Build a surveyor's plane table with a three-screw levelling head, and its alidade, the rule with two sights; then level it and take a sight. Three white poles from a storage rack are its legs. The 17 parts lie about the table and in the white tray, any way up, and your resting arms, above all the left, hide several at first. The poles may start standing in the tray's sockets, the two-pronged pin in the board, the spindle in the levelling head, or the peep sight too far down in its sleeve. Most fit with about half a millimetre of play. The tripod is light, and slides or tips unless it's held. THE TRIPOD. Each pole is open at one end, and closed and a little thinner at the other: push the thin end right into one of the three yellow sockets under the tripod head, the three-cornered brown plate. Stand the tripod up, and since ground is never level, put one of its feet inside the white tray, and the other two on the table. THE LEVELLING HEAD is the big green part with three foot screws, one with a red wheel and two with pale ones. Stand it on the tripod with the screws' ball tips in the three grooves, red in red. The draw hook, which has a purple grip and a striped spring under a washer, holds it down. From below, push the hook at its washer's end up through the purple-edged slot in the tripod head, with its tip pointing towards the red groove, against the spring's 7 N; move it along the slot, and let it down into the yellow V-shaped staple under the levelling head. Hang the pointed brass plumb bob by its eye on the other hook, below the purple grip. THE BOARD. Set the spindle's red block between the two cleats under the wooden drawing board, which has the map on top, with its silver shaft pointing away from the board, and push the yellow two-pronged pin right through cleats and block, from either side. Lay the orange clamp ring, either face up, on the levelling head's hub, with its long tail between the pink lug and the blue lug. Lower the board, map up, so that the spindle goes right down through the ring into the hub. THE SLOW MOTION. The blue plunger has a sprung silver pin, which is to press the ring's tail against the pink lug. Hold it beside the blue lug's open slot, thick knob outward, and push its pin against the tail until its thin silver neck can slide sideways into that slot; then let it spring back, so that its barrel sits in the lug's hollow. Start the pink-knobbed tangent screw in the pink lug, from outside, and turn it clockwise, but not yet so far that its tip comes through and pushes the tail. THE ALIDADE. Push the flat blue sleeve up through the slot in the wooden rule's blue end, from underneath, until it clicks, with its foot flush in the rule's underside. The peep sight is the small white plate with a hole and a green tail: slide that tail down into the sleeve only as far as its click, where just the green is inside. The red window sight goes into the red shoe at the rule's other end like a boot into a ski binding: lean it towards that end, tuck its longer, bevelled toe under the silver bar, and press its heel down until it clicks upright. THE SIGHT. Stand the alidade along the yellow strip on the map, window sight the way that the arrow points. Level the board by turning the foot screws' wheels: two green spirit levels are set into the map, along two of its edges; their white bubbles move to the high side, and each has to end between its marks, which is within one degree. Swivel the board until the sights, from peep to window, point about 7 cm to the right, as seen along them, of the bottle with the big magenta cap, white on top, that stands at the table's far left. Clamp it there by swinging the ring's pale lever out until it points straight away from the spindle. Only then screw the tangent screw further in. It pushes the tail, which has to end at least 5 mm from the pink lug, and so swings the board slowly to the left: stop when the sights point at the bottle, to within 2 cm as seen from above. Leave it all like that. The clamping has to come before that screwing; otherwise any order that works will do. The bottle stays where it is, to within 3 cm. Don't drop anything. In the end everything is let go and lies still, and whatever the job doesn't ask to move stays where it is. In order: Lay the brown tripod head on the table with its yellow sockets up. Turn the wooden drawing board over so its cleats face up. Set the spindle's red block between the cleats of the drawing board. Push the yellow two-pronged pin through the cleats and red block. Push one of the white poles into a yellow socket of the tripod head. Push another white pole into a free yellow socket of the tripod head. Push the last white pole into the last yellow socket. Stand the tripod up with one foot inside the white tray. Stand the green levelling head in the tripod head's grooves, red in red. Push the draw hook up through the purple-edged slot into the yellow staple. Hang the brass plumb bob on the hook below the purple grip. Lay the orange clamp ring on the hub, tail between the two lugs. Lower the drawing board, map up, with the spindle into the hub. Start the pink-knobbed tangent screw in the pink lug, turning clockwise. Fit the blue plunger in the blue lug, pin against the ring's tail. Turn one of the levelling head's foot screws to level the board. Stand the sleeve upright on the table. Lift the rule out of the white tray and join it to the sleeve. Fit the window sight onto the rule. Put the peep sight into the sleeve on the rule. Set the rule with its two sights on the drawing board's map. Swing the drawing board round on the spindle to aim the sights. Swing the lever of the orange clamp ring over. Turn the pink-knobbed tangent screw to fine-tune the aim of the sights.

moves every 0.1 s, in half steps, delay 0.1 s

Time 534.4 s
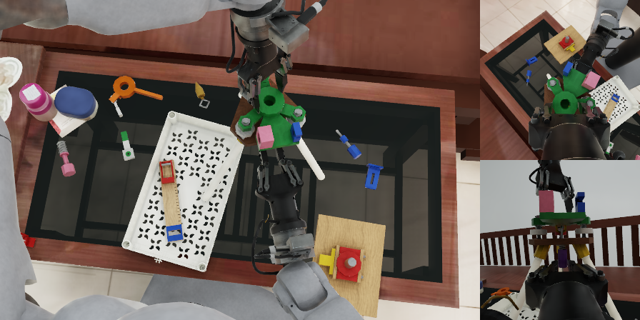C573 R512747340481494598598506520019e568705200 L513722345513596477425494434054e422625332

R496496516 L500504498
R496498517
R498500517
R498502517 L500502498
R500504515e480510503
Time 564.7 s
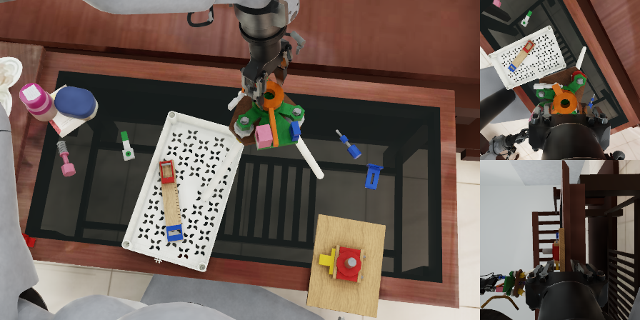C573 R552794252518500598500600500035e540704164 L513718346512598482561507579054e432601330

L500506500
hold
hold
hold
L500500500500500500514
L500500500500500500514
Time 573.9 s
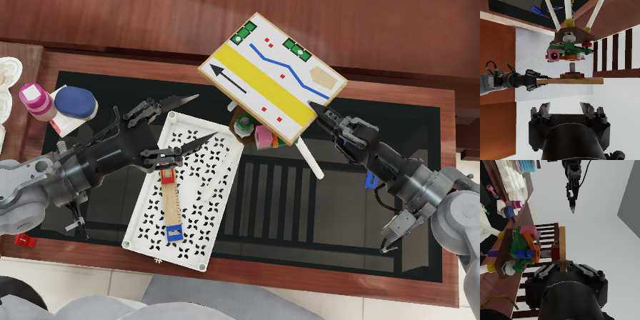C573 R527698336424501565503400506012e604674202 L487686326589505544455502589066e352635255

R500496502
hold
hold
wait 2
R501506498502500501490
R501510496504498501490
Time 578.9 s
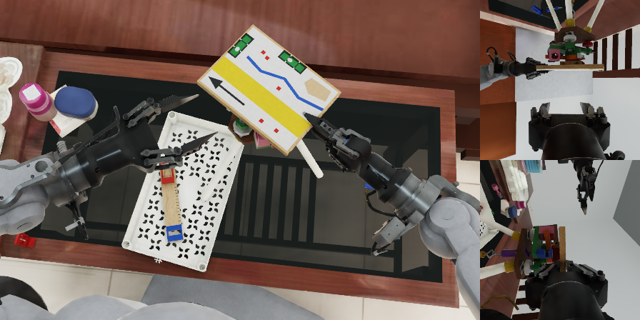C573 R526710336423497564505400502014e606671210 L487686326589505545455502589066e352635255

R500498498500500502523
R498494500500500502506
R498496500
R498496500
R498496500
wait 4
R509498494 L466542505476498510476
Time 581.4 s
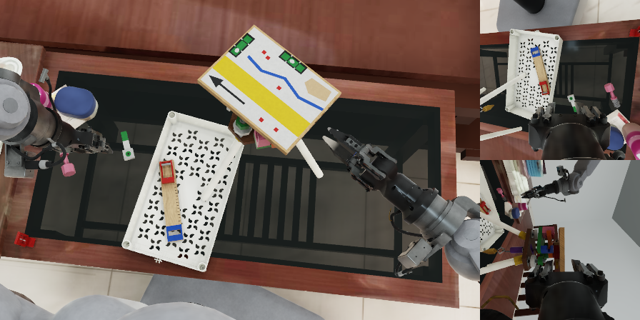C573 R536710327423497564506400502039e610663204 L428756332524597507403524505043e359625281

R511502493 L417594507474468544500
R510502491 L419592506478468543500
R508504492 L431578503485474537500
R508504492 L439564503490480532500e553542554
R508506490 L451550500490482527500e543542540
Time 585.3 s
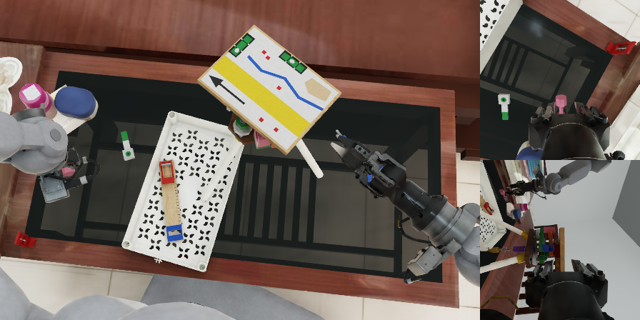C573 R539710324423497564505400502039e612660203 L402785332482598513407487466043e372634302

hold
L504498501
L504498501
L504500501
L504500501
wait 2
L500512502499500504500
L499522504500500508500
L497526503498500509500
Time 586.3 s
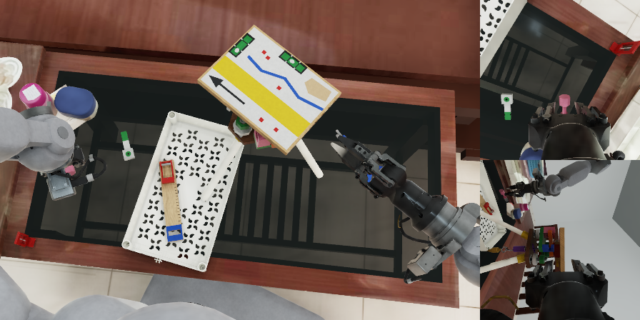C573 R539710324423497564505400502039e612660203 L403786333480597513407486465043e374635305

L494522500498498507500
L494512501
L492512500
L492514500
L492516502
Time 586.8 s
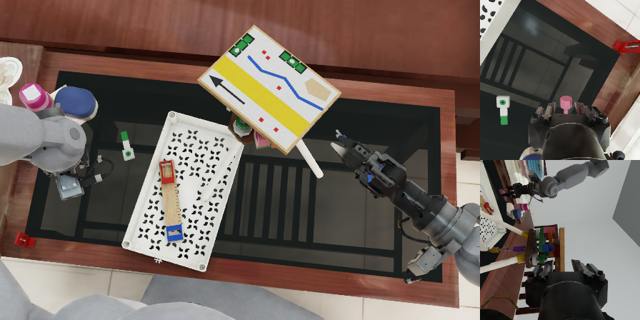C573 R539710324423497564505400502039e612660203 L403790333477597512408482465043e378639308

L492516502
L492514500
L495508497
L496502499
hold
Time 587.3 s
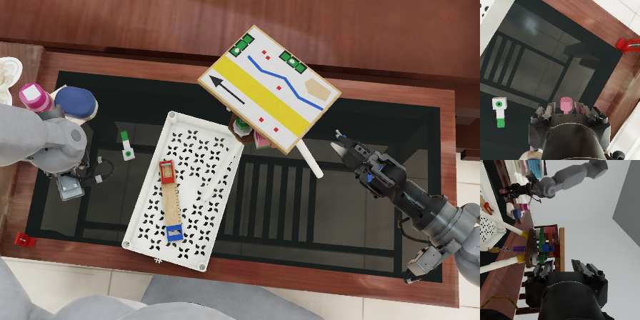C573 R539710324423497564505400502039e612660203 L402793334477596512408482465043e379640309

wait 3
L498502499500500500460
L500502498500500500460
L500500498500500500471
L500500500500500500474
L500500500500500500474
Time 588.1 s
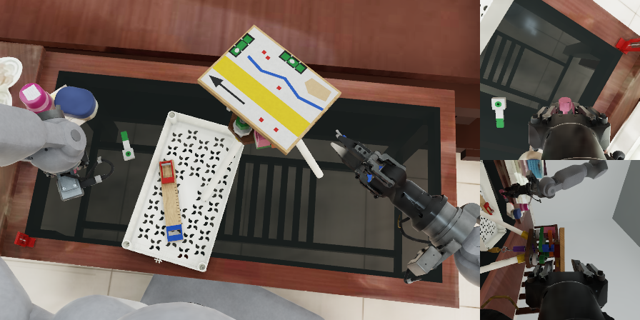C573 R539710324423497564505400502039e612660203 L402793334477596512408482465027e379640309

L500500500500500500474
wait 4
R485522475502494493483 L501462498500502500490
R470542448502488485483 L505426497498504499490
R451552445498488484489 L547422484492522484490
R437546454501488487500 L587434469486540469490
R424542460501486487500 L599442458485546465490
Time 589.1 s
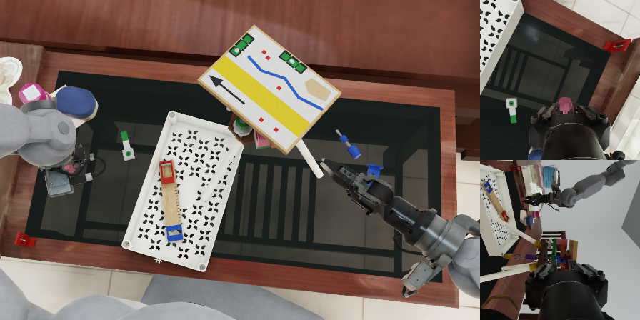C573 R533718316419505559495400501023e612660202 L407781331485598509403487477027e372633302

R421542465501486487500 L598444462489546464490
R420536471501488489500 L599444460492546461490
R418538471499488490500 L598444462494548460490
R415536474501488489500 L597444461498548459490
R414532479502488491500 L598444462502546458490
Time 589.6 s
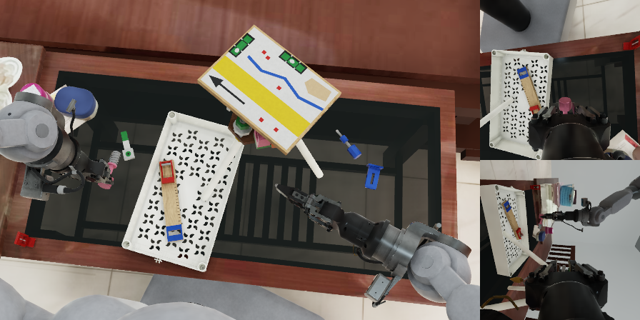C573 R513729308414514550483401499023e609664206 L433767319522598498405522522027e363627291

R414530481502488491500 L595446459504544458490
R419530484502490491500 L595446461507544457490
R429524487500492494500 L591448462510540458490
R437520489501492496500 L587450461510536460490
R447514495501494496500 L571460463510530466490
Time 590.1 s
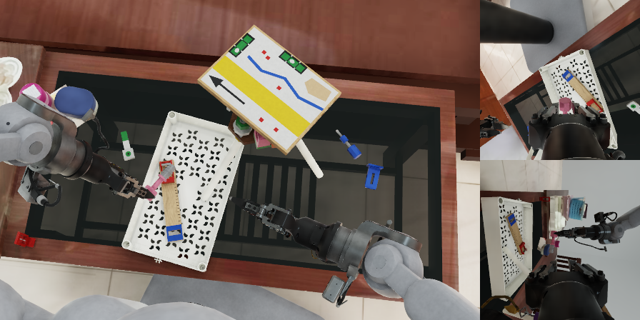C573 R494737305412520542476403496023e605671212 L457753309556582488437551558027e361626287

R454514497499496496500 L558470469509524471490
R458510498501496498500 L547476473509520477490
R458510498501496498500 L539482475508516482490
R477508498 L523490486503508489490
R493504498 L506498490
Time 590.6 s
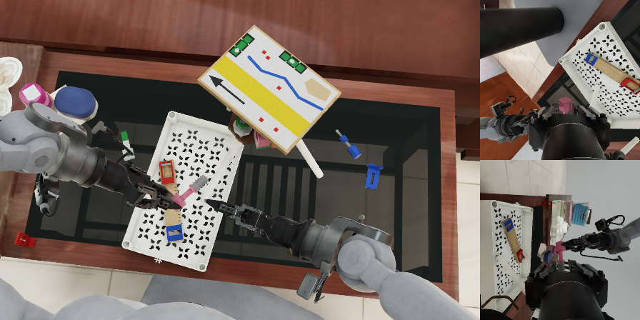C573 R483739304411522539473404494023e602675217 L471745303570569483462557573027e363627290

hold
hold
R483508506500498498500
R472512511
R468508512501496498500
R480510509
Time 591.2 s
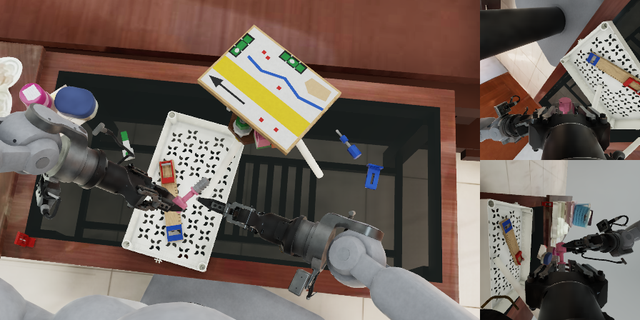C573 R479741306411523538472404494023e600677220 L471745303571569482463558573027e363627291

R484506508
R486506508
R485504506
R485504506
R485504506
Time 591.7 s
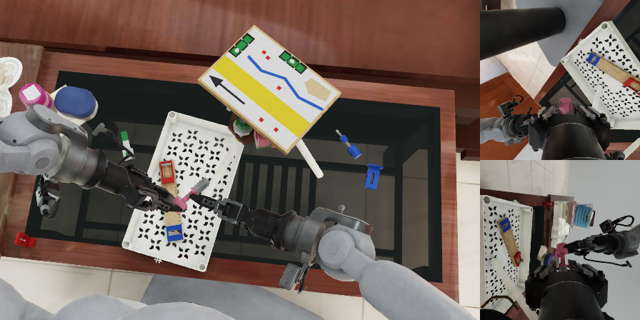C573 R475742308410524537472404493023e597679223 L471745302571569482463558573027e363627291

R487504505
R493502504
hold
hold
hold
R498500500500498500477
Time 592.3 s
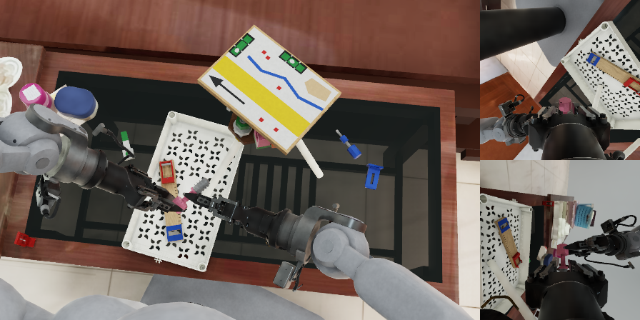C573 R473743308410524537472404493023e596680224 L471745302571569482463558573027e363627291

R500500500500498500477
R500500502500500500487
R503500503500500500491
R502500501500500500491
R502500501500500500491
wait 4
L500500500500500500514
L500500500500500500509
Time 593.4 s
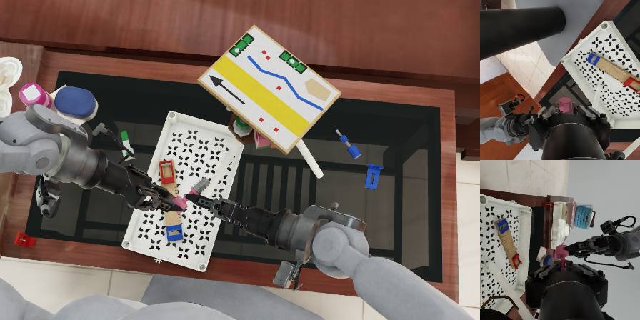C573 R473743308410524536472404493010e596680225 L471745302571568482463558573027e363627291

L500500500500500500507
R495498497
R495498497
R495498497
R495498497
R495498497
hold
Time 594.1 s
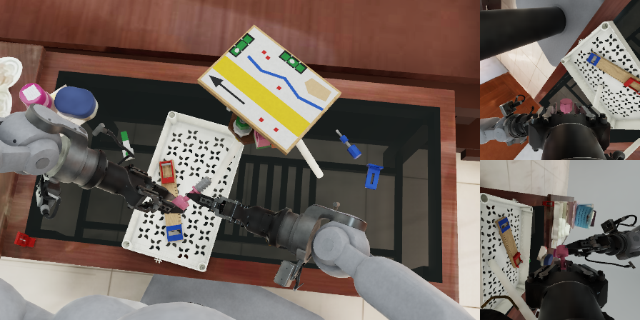C573 R474743309410524537472404493010e596680225 L471745302571568482463558573035e363627290

hold
L471474507
L442446517
L462460522
L495484514
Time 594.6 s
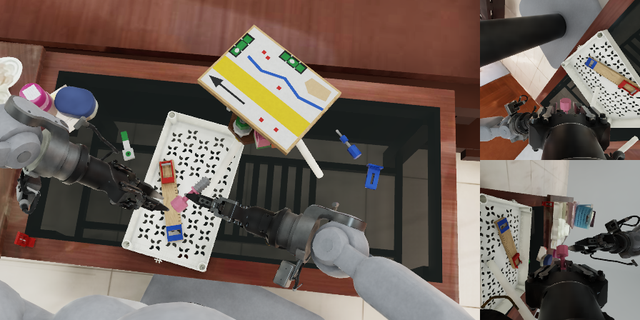C573 R473743308410524537472404493010e596680225 L464740303570569481463558572035e359625282

L504494501
L502496501
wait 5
R515492496490504501491 L499480502480478501500
R529486493482508501491 L497458505461456500500
R530482494480508501491 L498460509456450499500
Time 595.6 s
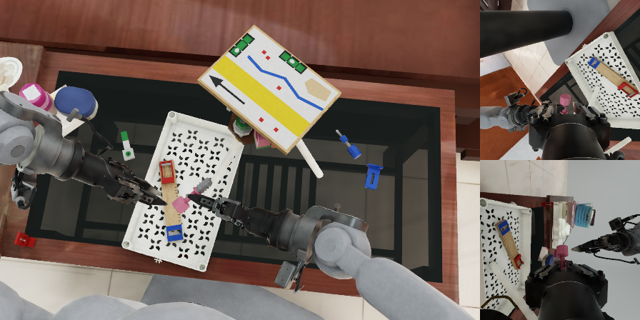C573 R475743308411526537472404499010e597679223 L464736304572567483455565561035e357624278

R520480497478508502491 L498468509454450499500
R514482498480508501491 L498476507452452498500
R514484498480508501491 L497480505451454496500
R511488501480510501491 L493488504450454496500
R509488504480510501491 L490494502450454496500
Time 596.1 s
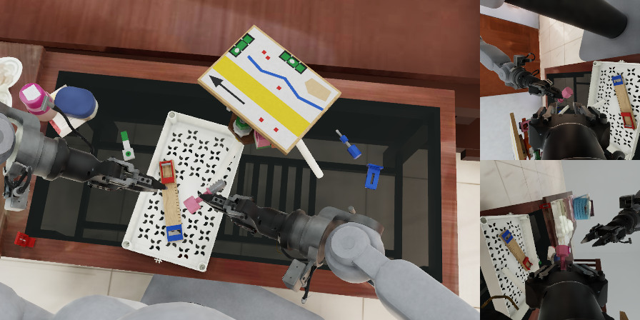C573 R480740307414533539473406522010e601675219 L465727307581558490442581502035e354623270

R505490503480510501491 L490498502447458495500e503484505
R506490507480510501491 L492500500445458496500e505482513
R502492508480510501491 L490504501445460496500
R502494510482512501491 L493502498444462492500
R500494508480512501491 L492506502444462492500
